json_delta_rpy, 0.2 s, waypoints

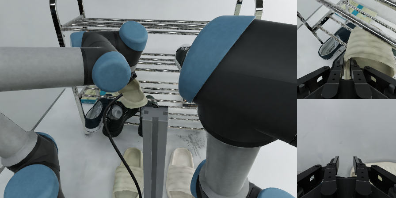R 348 -376 184, -1 1 -100, -100 2 1, 30. L 388 170 301, 43 34 -84, 60 -80 -2, 10. Camera -244 -20 693, 82 9 -57, 10 -99 0

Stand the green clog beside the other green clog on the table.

{"right": {"position": {"x": -0.4, "y": 0.3, "z": 0.1}, "rotation": {"roll": -0.2, "pitch": -0.1, "yaw": 0.4}}, "left": {"position": {"x": -53.6, "y": 36.1, "z": 39.2}, "rotation": {"roll": 3.1, "pitch": -2.7, "yaw": 20.1}, "grip": 0.00}}
